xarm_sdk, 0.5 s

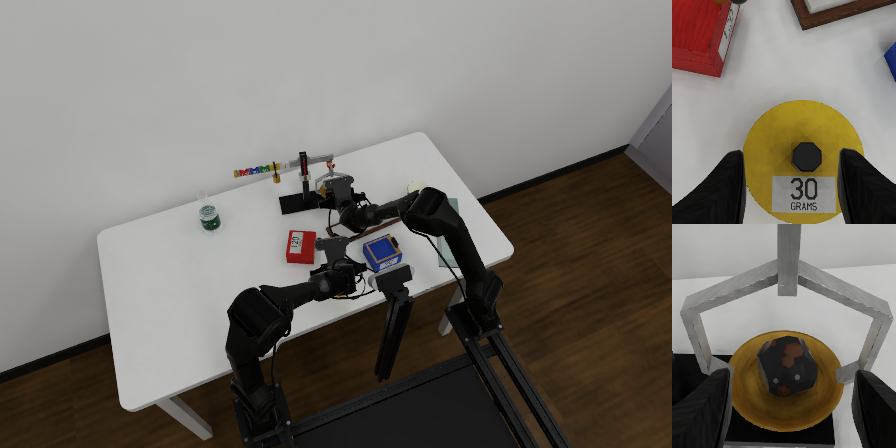R 512 -118 91, 87 -15 -47, -16 -99 0, 50. L 239 0 131, 58 -19 -80, -26 -96 4, 39. Camera -316 243 1181, 53 -23 -81, -40 -92 0
right.set_servo_cartesian([511.7, -117.5, 91.3, 179.8, -62.3, -9.3])
right.set_gripper_position(444)
left.set_servo_cartesian([239.0, -0.3, 130.5, 177.3, -37.2, -13.7])
left.set_gripper_position(347)

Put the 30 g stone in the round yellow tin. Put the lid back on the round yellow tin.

right.set_servo_cartesian([511.6, -117.3, 91.2, 179.9, -62.1, -9.4])
left.set_servo_cartesian([225.8, -6.9, 110.4, 180.2, -35.3, -17.6])
left.set_gripper_position(357)
